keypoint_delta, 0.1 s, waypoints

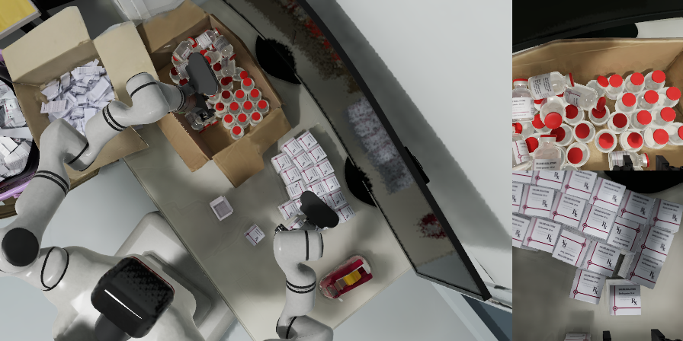R 89 1279 -61, 0 100 -1, 72 0 -69, 49. L -122 1262 280, 28 95 14, 46 0 -89, 31. Camera 1396, 0 100 9, 100 0 0

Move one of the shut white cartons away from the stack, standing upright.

R510520500503500497496500503 L501500499497501504501501496
